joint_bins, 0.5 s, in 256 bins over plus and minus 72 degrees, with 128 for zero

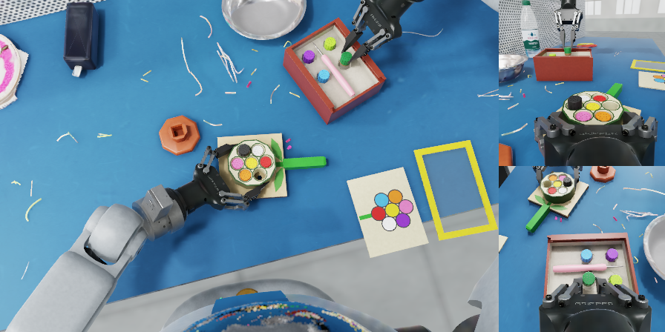R joints 27 59 -112 50 55 31 -65, 530 -249 80, -20 45 -87, 92 40 0, 21. L joints 78 -58 1 -98 -12 1 28, 359 -45 21, 41 -85 -33, -90 -44 0, 90. Camera 80 2 1021, 27 -4 -96, -13 -99 0

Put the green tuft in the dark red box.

127 128 128 127 128 129 128 0 128 128 128 128 128 128 128 124
